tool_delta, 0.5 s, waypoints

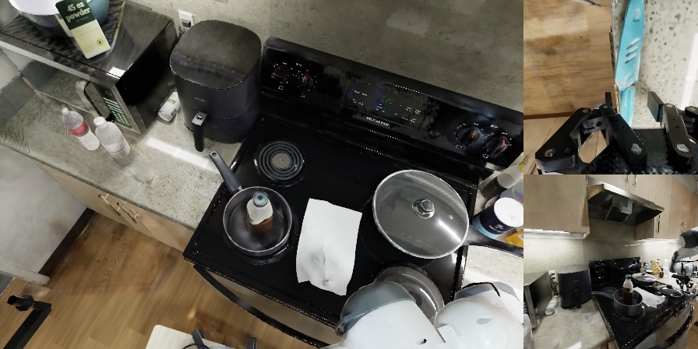R 623 1011 -15, 13 98 -12, 50 4 86, 49. Camera 979, 0 89 46, 100 0 0

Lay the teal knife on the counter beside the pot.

R500502508500500500499
